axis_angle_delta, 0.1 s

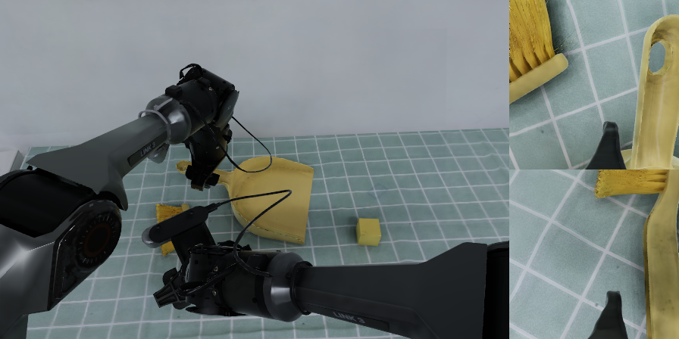R 288 139 45, 45 24 -86, 49 -87 2, 61. L 484 139 79, 29 14 -95, 94 -24 25, 61. Camera 17 34 582, 67 3 -74, 0 -100 -4

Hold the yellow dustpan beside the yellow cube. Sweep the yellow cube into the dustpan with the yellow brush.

right position: 1.1 0.5 -2.6; rotation: 0.82 -0.37 -0.45 1.4; gripper: 6.0
left position: 0.4 0.3 -2.5; rotation: 0.78 0.49 -0.39 0.4; gripper: 6.0
